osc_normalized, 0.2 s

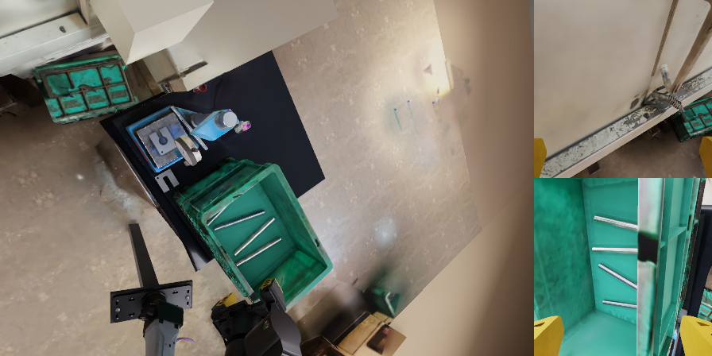R 149 -453 316, 20 -46 -86, -48 72 -50, 70. L 274 361 302, 84 2 -55, 2 -100 -1, 93. Camera 447 -201 852, -12 -45 -88, 5 -89 45

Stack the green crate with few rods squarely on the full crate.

[-0.031, 0.050, 0.096, -0.115, -0.066, 0.081, -0.51, 0.000, 0.000, 0.000, 0.000, 0.000, 0.000, -1.00]
